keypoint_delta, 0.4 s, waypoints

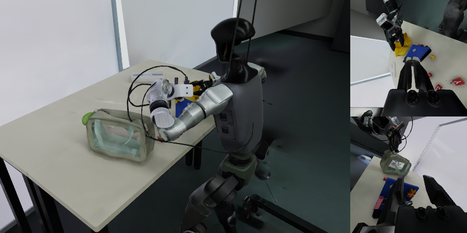R 76 602 1234, -82 -18 -54, -40 -50 77, 38. L 26 573 1107, 43 56 71, -2 79 -61, 3. Camera 760, 0 52 86, 100 0 0

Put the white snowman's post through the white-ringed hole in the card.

R483492510520509482515508465 L491499534511500491521506481
